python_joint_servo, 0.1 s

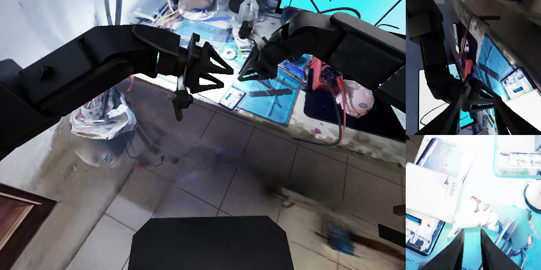R joints -60 34 64 -76 -66 38 54, 622 -96 17, 15 59 -79, 96 -27 -2, 20. L joints 55 -32 -62 103 -43 -31 37, 522 -26 100, -1 -92 -39, 5 39 -92, 40. Torso joints 180. Base. Camera 219 23 374, 51 -1 -86, -2 -100 0
right.servo_j([-1.040, 0.600, 1.123, -1.327, -1.156, 0.671, 0.940])
right.gripper.move(0.020)
left.servo_j([0.968, -0.561, -1.076, 1.796, -0.747, -0.547, 0.649])
left.gripper.move(0.040)
torso.move(0.180)
base.move(0.000, 0.000, 0.000)

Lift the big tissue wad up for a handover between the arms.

right.servo_j([-1.042, 0.571, 1.110, -1.298, -1.143, 0.670, 0.956])
right.gripper.move(0.019)
